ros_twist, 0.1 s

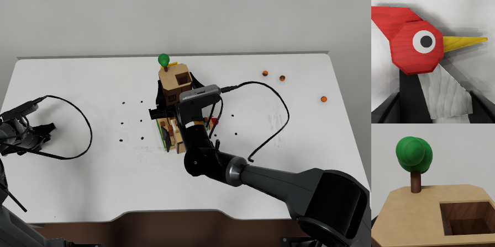R 394 26 279, 97 26 -1, 26 -97 0, 72. L 355 483 21, 27 16 -95, 52 -86 1, 51. Camera -1 4 850, 44 0 -90, -2 -100 -1

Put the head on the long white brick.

right_twist: {linear: {x: -0.006, y: 0.005, z: -0.001}, angular: {x: 0.00, y: 0.00, z: 0.00}}
right_gripper: {position: 0.031}
left_twist: {linear: {x: 0.000, y: 0.000, z: 0.000}, angular: {x: 0.00, y: 0.00, z: 0.00}}
left_gripper: {position: 0.010}
